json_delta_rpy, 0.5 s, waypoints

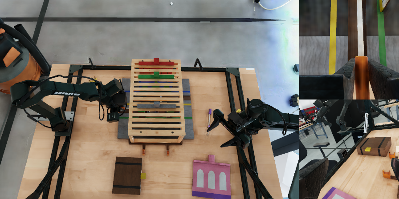R -89 -256 216, -54 84 -10, 82 49 -29, 80. L 96 162 56, 0 -47 -88, -100 -2 1, 14. Camera -297 12 1047, 41 1 -91, 2 -100 0

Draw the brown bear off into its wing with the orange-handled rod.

{"right": {"position": {"x": 0.0, "y": 0.0, "z": 0.3}, "rotation": {"roll": -0.1, "pitch": 0.1, "yaw": 0.0}}, "left": {"position": {"x": 2.2, "y": -6.4, "z": -9.3}, "rotation": {"roll": 1.8, "pitch": 0.0, "yaw": -1.0}, "grip": 0.00}}
